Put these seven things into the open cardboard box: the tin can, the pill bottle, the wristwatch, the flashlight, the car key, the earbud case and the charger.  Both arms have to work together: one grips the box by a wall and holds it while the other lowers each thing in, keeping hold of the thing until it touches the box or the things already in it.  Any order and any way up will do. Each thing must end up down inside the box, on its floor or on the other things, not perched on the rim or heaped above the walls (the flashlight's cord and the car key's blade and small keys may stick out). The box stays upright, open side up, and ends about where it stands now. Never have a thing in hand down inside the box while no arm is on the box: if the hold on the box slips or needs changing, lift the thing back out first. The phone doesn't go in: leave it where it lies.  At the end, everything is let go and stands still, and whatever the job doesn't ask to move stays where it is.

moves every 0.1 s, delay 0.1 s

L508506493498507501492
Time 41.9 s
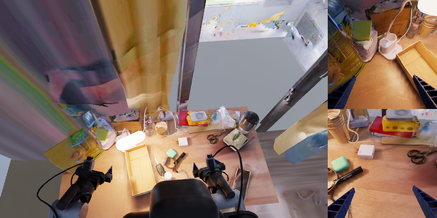C560 R549783333479559578597501526104e574739215 L419755320514559579598502481103e410725202

L516511486497513502492
L518516481496516502486
L520517479495517502489
L519517479495517502485
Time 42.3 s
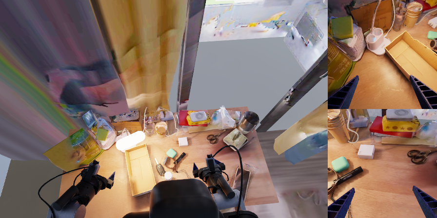C560 R549783333479559578597501526104e574739215 L425759314528563573592504461089e407721199

L521517479495518502489
L520517479495517502485
L520517479495517502490
L520517479495518503485
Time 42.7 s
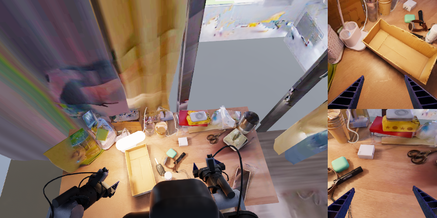C560 R549783333479559578597501526104e574739215 L434765305543568559579504438070e402715200

L521516479495518503489
L522516480495518502485
L522517480496518502490
L520517481496517502487
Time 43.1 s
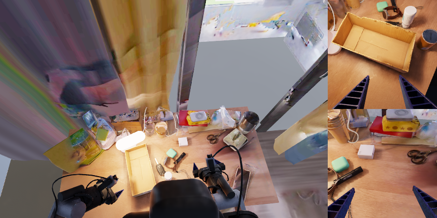C560 R549783333479559578597501526104e574739215 L443772296553574541559503419052e398713203

L518515484497514501491
L514512488498511501495
L511512491498508500500e492496510
L509511494499507500500e492496509
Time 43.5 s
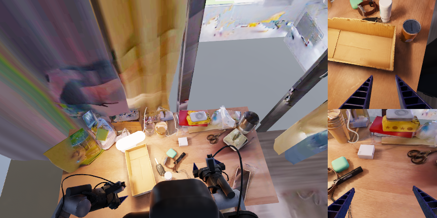C560 R549783333479559578597501526104e574739215 L449778290559576528542501409041e396713207

L507509495499505500500
L505507497500504500500
L504506498500503500500
L504505498500502500500
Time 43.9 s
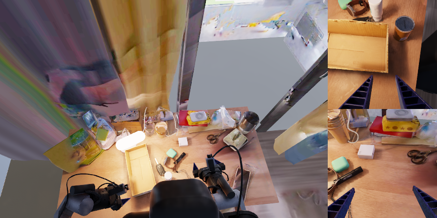C560 R549783333479559578597501526104e574739215 L452782288560576523536500407041e394713210

L503504498500503500500e494493505
L503504498e492492507
L502504498500502501500
L503504497500502500500
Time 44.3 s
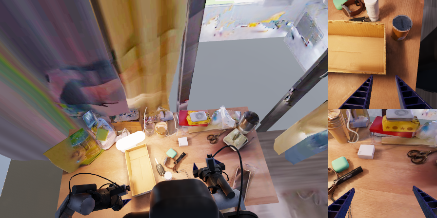C560 R549783333479559578597501526104e574739215 L453783287561576521533500405041e393711212

L502502499
Le496496504
Le496496504
hold
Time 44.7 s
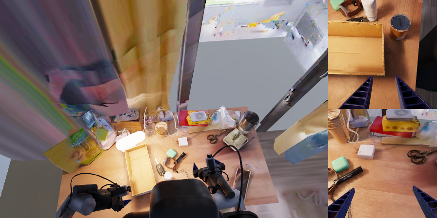C560 R549783333479559578597501526104e574739215 L454784287561576520531500405041e392711213

hold
hold
L507507503500500500491
L513514506500500500491
L511509505500500500494
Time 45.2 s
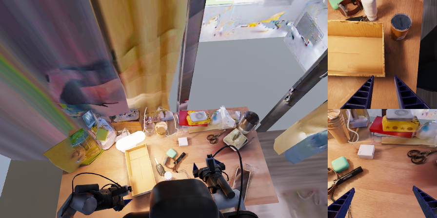C560 R549783333479559578597501526104e574739215 L455786287561577520531500405035e392712214

L508508504e497502511
L509510504e497502512
L508511502
L506506502
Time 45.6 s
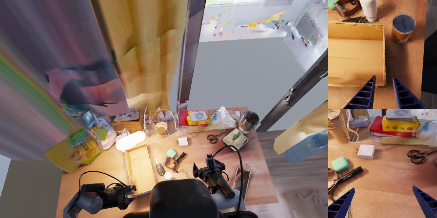C560 R549783333479559578597501526104e574739215 L459790289561577520531500405032e393714218

L505505502
L504506502e496498509
L504505501e494496510
L503505500
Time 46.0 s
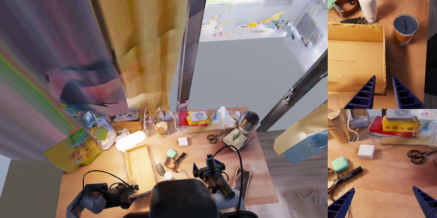C560 R549783333479559578597501526104e574739215 L461792290561576521532500405032e393716220

L503504501
L503504502
L503504502e497498508
L503503501e495495509
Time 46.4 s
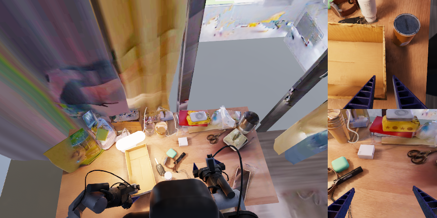C560 R549783333479559578597501526104e574739215 L463794290561576520531500405032e392716221

L501502500500501500468
L500501499500501500468
L499500500500500500482
hold
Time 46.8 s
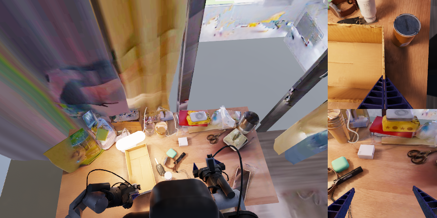C560 R549783333479559578597501526104e575739215 L463795290561576520531500405003e391715223

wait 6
R492500495499494500500
R484501491498488499500
R478501487497484498500
R475500485497482498500e537492516
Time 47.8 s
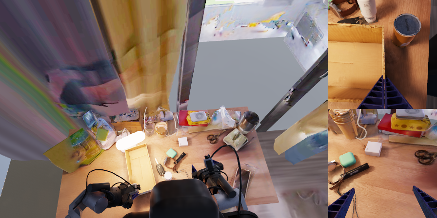C560 R545783331470561574593501537104e581738217 L463795290561576520531500405003e391715223

R474500483498482498500e536491517
R474500481498482498500
R473500478498482499500
R474500478498481498500
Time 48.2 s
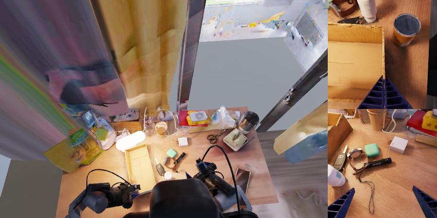C560 R534784323454564561580501560104e593735223 L463795290561576520531500405003e391715223

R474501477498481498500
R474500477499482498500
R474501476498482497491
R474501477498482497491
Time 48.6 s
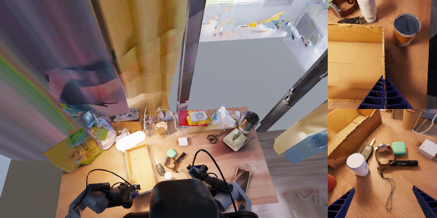C560 R523784314442568545561501579102e600733230 L463795290561576520531500405003e391715223

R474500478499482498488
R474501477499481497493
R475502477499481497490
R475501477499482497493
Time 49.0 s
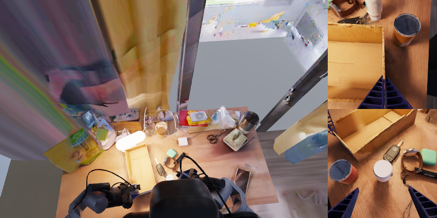C560 R511785305434571527538500593088e601734240 L463795290561576520531500405003e391715223

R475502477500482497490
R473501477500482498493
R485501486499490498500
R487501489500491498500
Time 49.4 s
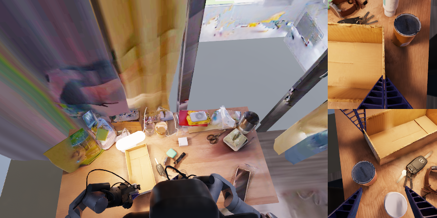C560 R502785296433574510515500599077e598737251 L463795290561576520531500405003e391715223

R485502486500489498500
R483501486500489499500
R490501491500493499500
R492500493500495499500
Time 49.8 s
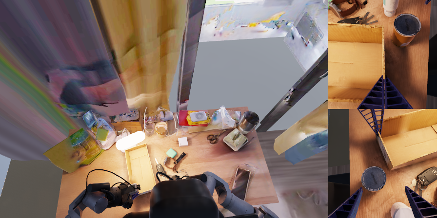C560 R496786291434575501501500600077e595738256 L463795290561576520531500405003e391715223

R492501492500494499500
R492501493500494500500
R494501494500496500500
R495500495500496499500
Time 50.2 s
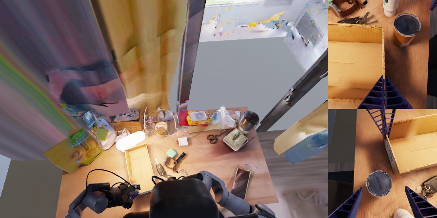C560 R493786289435576496493500600077e592739259 L463795290561576520531500405003e391715223

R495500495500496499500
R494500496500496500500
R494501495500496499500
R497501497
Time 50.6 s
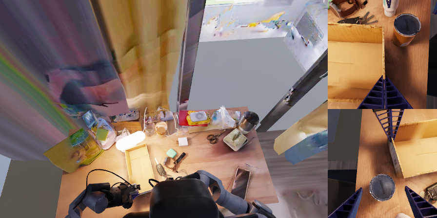C560 R491786287436576492488500599077e591740261 L463795290561576520531500405003e391715223

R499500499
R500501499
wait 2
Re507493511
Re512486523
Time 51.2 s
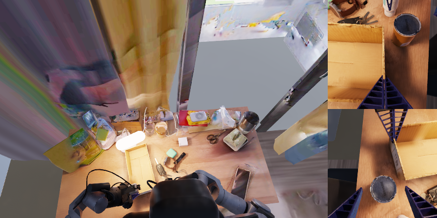C560 R490786286436577492487500599077e590739264 L463795290561576520531500405003e391715223

Re513482528
Re511480528
Re509479528
Re507478528
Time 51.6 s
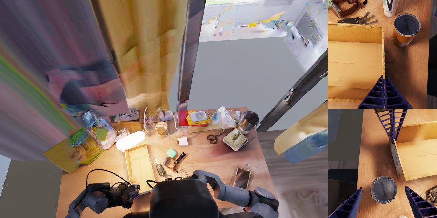C560 R490786286436577492487500599077e595732274 L463795290561576520531500405003e391715223

Re505477528
Re503476527
Re501475527
Re499475526
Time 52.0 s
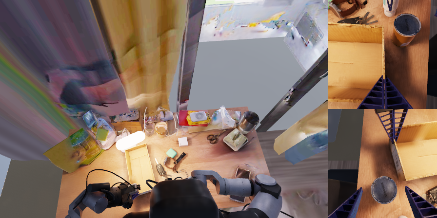C560 R490786286436576492487500599077e597723285 L463795290561576520531500405003e391715223

Re497474525
Re495473524
R502500501e495479518
R502501501
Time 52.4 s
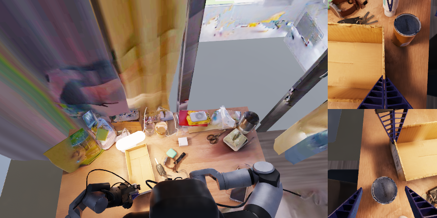C560 R490786286436577492487500599077e596713295 L463795290561576520531500405003e391715223

hold
hold
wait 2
R499506501500506500500
R498512501500512500500
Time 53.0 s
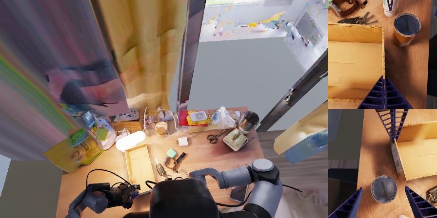C560 R490787287437577493488499599077e596712296 L463795290561576520531500405003e391715223

R498518496499510501500
R498522496499506501500
R500525499499503500500
R500524498
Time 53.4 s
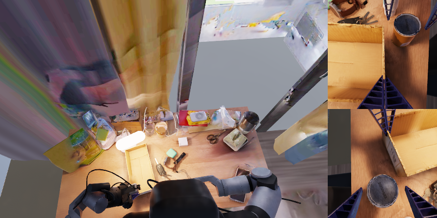C560 R490795287435576501500499600077e596720290 L463795290561576520531500405003e391715223

R500514499500500499460
R500504498500500500460
R499499499500500500460
R499500499499500500460
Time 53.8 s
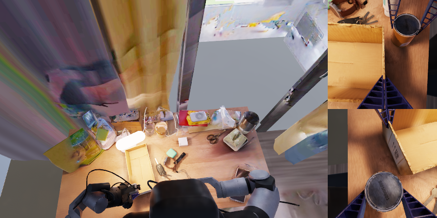C560 R490799286436577501501499600056e595722288 L463795290561576520531500405003e391715223

R499500500499500500460
R499500500500500500460
R500489499
R499478499
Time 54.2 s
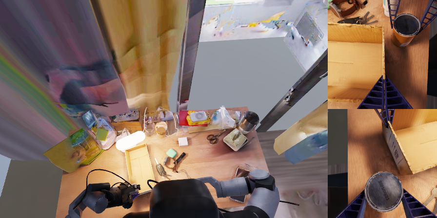C560 R490799286436577500501500600056e595721289 L463795290561576520531500405003e391715223

R497467501
R498464501
R498477500
R497491500
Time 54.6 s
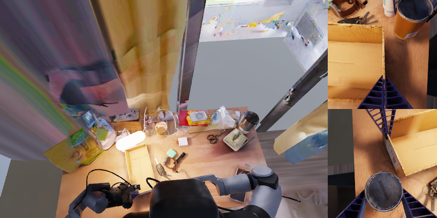C560 R490788286436577500501500600056e596718291 L463795290561576520531500405003e391715223

hold
hold
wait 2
R494489500500502501507
R489480499500503501500
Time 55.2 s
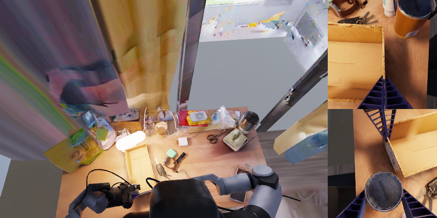C560 R490787286436577501502500600056e596717292 L463795290561576520531500405003e391715223

R483476503500504501500
R482478507500505501500
R479484516501505501500
R477490522500505500500
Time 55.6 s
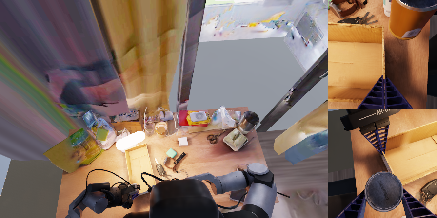C560 R484778289436577505508501600056e590719295 L463795290561576520531500405003e391715223

R477498529500506500500
R478502531501506500500
R480504529501505500500
R480506529500505500500
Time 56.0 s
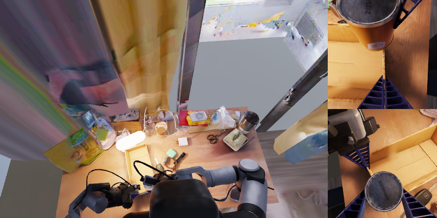C560 R475778300437577510516500599056e582719299 L463795290561576520531500405003e391715223

R481509531500506500500
R481509531501506500500
R483511530501506500500
R483513530500506500500
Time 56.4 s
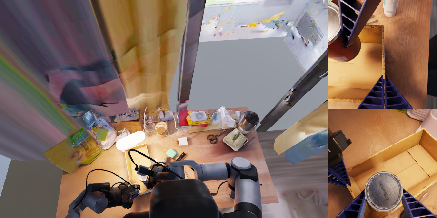C560 R467781312438577515524500597056e574720301 L463795290561576520531500405003e391715223

R485515531500506500500
R484514531500506500500
R485514531500506500500
R484512530500506500500
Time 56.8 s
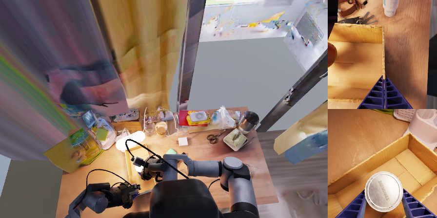C560 R461787324439577520532500595056e565721301 L463795290561576520531500405003e391715223

R485511531500506499500
R484508532501506500500
R489505523501504500500
R492507518500503500500
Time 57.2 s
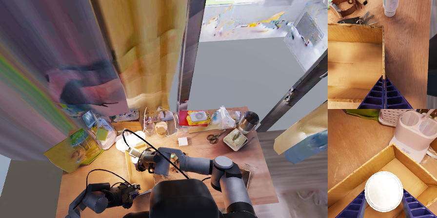C560 R455791336441577525539500592056e556721302 L463795290561576520531500405003e391715223

R490509519500503500500
R494513514
R498516507
R500516502e494499500
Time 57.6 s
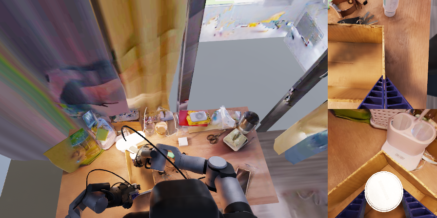C560 R452795342441576527542500591056e550721302 L463795290561576520531500405003e391715223

R501514500e496498501
R501508501
R501505500
R501504499500501499514
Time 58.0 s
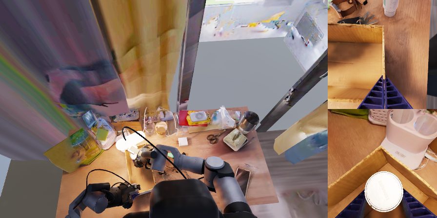C560 R452798343441576527542500591056e549720301 L463795290561576520531500405003e391715223

R502504499500501499512
R501503498500500500507
R502503499
R502502499
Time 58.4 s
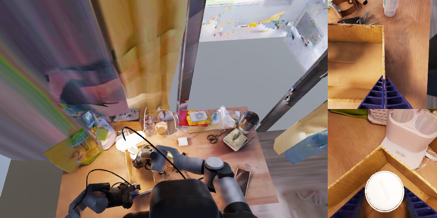C560 R451799343442576528543500590068e548721301 L463795290561576520531500405003e391715223

R502502500
R502495500
R503489500
R504486499500503499500
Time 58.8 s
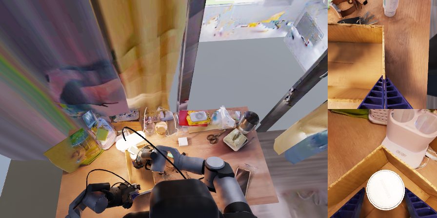C560 R452798342442576528543500590068e549720301 L463795290561576520531500405003e391715223

R506487498500506498500e505494506
R505492496501506499500e504495504
R505496497502504498500
R506499495500504498500
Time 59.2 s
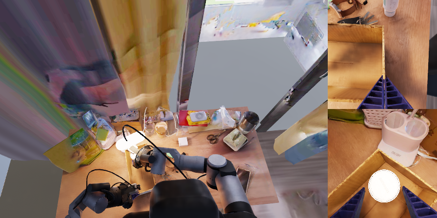C560 R454793341445577533550499586068e551719303 L463795290561576520531500405003e391715223

R506498496500505499500
R506498497500504499500
R504500498
hold
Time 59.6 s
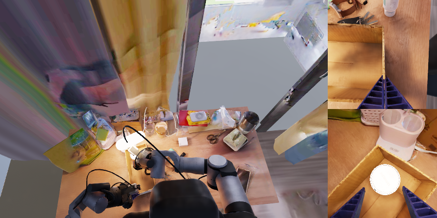C560 R455792340448578536555498584068e552719303 L463795290561576520531500405003e391715223

R502501501
R502501501
R502501501
R502501501
R502501501
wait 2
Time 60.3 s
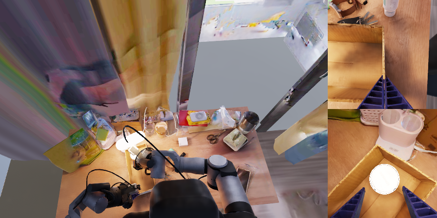C560 R456792340449578536555498583068e552720303 L463795290561576520531500405003e391715223

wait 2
R507498489500506499500
R513495478500513498500
R514491468499515499500
R514488467498516499500
R507493479498509499500
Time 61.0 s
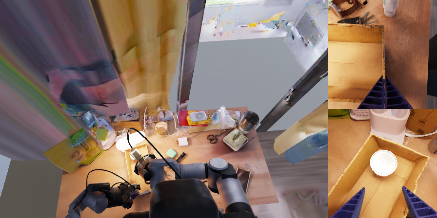C560 R462789332459580545571497570068e553723300 L463795290561576520531500405003e391715223

R508494487498510499500e494499500
R518493490498517498500e493498500
R518493493498517498500
R520497500497517498500
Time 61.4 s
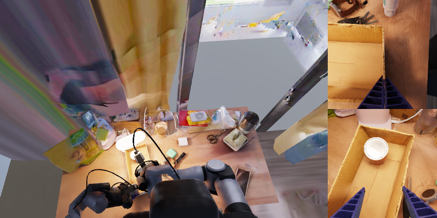C560 R468787327471582550584497554068e551724299 L463795290561576520531500405003e391715223

R522499507496518499500
R522499510496518499500
R522500512495519499500e500492507
R521500512495519500500e500488510
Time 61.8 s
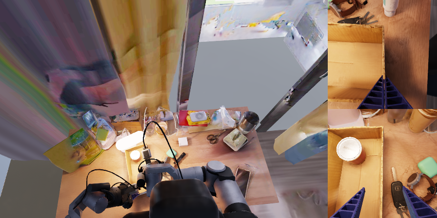C560 R478786329487585550596498529068e550725298 L463795290561576520531500405003e391715223

R522498517497518499500
R521500516496518499500
R520503516496519500500
R519505515495519501500e500489508
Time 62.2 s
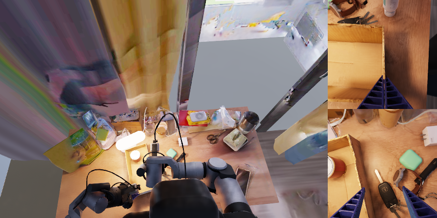C560 R487786335500588547600499502068e550721301 L463795290561576520531500405003e391715223

R518508514495519501500e501487510
R520507520497519500500
R520511517495519501495
R519511516495519502495
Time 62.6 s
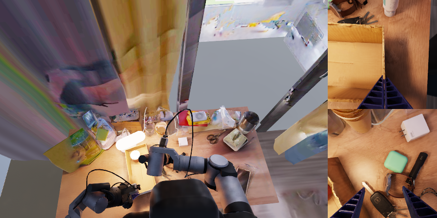C560 R496790341511591539597499474067e551718303 L463795290561576520531500405003e391715223

R511507509497511501500e501491506
R509506508498509501500e501489508
R511505512499511500500
R513506511498511500500
